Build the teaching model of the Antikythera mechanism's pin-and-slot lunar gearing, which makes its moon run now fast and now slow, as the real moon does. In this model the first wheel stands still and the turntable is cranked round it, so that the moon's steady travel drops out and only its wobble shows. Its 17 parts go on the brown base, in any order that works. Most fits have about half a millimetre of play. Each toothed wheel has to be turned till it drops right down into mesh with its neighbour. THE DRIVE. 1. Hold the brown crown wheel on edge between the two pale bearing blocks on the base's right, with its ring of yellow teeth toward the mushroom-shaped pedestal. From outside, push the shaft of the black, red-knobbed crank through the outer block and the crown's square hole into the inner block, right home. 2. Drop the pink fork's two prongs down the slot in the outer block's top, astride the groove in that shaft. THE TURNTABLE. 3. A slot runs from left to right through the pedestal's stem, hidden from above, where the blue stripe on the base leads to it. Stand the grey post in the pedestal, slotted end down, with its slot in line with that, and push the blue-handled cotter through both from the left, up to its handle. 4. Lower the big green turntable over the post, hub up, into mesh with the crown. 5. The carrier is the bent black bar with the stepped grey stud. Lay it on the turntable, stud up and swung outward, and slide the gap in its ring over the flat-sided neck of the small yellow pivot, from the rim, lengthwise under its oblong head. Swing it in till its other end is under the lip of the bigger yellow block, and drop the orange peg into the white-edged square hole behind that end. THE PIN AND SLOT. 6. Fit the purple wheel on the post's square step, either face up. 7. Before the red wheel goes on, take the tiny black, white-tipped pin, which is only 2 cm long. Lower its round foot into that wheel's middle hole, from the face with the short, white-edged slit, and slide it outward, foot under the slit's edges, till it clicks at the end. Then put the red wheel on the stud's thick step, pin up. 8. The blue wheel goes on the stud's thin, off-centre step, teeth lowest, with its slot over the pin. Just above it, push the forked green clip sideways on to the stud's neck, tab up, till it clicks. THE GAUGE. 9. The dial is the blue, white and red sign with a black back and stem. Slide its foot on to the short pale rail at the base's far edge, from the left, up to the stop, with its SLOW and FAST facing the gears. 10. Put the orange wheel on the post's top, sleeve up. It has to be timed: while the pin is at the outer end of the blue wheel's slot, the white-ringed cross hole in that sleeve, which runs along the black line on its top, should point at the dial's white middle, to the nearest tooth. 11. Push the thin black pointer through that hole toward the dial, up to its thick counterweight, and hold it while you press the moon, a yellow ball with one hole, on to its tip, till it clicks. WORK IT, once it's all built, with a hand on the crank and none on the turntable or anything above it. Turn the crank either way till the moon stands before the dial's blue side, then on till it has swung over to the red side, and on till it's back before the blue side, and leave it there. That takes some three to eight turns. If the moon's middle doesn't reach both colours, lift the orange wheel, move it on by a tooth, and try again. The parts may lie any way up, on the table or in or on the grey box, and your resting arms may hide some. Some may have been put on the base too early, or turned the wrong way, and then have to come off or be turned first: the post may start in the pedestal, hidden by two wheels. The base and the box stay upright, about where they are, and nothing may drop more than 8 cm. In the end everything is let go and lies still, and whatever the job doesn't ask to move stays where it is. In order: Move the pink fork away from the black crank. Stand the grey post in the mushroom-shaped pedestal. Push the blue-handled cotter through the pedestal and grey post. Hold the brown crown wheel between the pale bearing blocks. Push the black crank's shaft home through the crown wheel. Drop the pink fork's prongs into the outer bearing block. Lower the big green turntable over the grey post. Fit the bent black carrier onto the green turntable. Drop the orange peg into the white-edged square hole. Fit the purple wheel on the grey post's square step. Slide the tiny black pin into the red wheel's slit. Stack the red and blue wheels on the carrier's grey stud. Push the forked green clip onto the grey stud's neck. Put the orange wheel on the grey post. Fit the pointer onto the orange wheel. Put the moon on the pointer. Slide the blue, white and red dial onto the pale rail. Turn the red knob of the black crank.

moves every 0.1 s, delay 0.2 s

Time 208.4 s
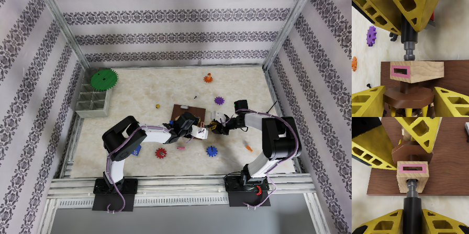C560 R540729363422561515516497599016 L527728366559563552487570430044

R496499500498500501490
R495498501496499502490
R495499501496499502490
R494499503497499502490
